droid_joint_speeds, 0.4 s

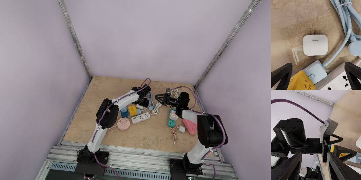R joints 7 103 51 47 -66 67, 398 -100 217, 29 96 -4, 28 -12 -95, 42. L joints -37 127 108 -54 -6 -23, 411 17 89, 30 -9 -95, -24 -97 2, 87. Camera -90 42 871, 64 3 -77, 9 -100 3

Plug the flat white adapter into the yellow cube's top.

[0.00, 0.01, 0.01, 0.02, -0.01, 0.02, 0.52, 0.00, 0.00, -0.01, 0.00, 0.00, 0.01, 0.00]
